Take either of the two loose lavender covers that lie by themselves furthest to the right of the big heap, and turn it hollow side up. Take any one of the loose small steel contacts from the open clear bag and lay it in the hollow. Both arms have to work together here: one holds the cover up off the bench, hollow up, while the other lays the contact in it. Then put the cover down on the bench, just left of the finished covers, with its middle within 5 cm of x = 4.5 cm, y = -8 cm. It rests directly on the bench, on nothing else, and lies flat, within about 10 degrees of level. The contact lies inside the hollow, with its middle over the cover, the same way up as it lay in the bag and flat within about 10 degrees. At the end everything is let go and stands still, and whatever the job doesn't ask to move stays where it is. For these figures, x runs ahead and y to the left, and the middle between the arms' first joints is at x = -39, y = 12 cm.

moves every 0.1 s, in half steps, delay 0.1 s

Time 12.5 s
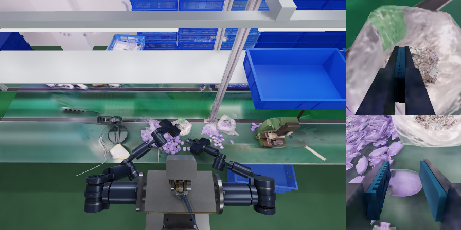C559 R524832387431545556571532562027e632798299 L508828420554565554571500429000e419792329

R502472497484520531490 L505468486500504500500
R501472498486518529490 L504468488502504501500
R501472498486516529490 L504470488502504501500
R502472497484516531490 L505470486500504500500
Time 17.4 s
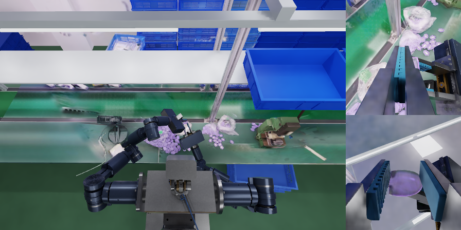C559 R514762392463442573411499454027e597806291 L518757391567565537549500413000e426762350

hold
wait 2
L501500498500500500514
L500498500500500500507
L500494500
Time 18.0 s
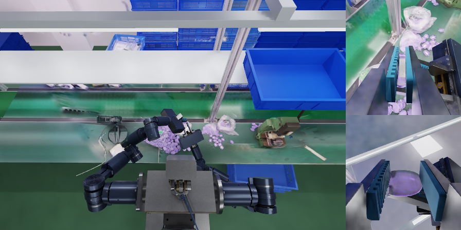C559 R514762392463442573411499454027e597806292 L518757391567565537549500413006e426761351

L500490500
L500488500e489482512
L500488500e486482512
L500492500502500501535
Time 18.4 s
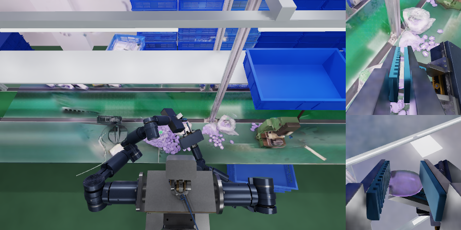C559 R514762392463442573411499454027e597806292 L518755391567565537548500413004e425760352

L500494500502500501535
L500496500500500500517
L500496500
hold
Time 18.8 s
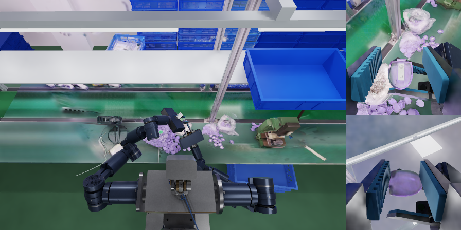C559 R514762392463442573411499454027e597806291 L518754391567565537548501412039e425758352

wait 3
R506482502
R513462502
R509474502
R502494501
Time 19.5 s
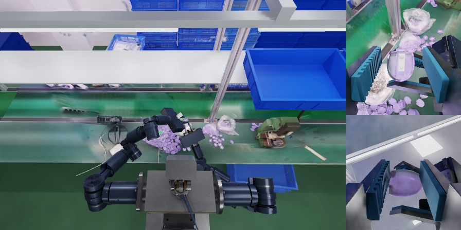C559 R516757393463442573411499454027e597806291 L518754391567565537548501412039e425758352

hold
hold
hold
L500500500500500500475
L500500500500500500475
